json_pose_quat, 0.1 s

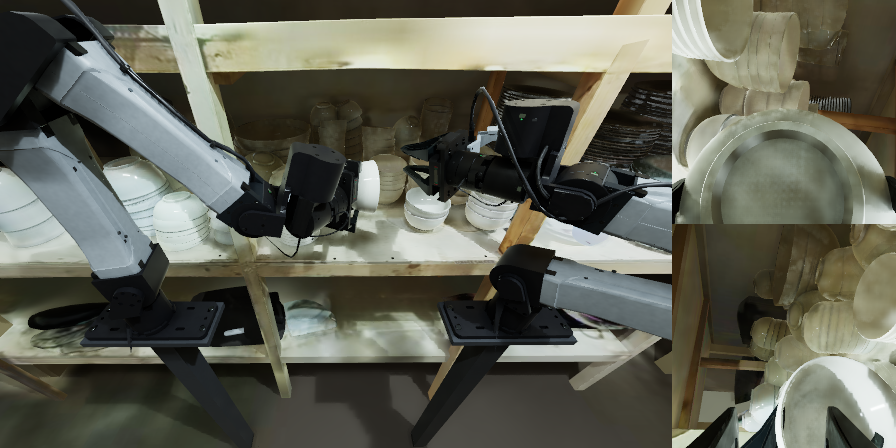R 190 -146 236, 76 63 -15, 2 -25 -97, 39. L 195 -47 171, 85 -49 -21, 22 -4 98, 87. Camera -256 -4 427, 79 -1 -61, -1 -100 1
{"right": {"position": [0.190, -0.146, 0.236], "rotation": [0.558, -0.715, 0.250, -0.340], "gripper": 0.039}, "left": {"position": [0.195, -0.047, 0.171], "rotation": [0.557, 0.658, 0.414, 0.293], "gripper": 0.087}}

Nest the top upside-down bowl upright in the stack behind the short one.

{"right": {"position": [0.187, -0.144, 0.233], "rotation": [0.563, -0.714, 0.248, -0.334], "gripper": 0.040}, "left": {"position": [0.193, -0.053, 0.184], "rotation": [0.571, 0.646, 0.417, 0.288], "gripper": 0.060}}
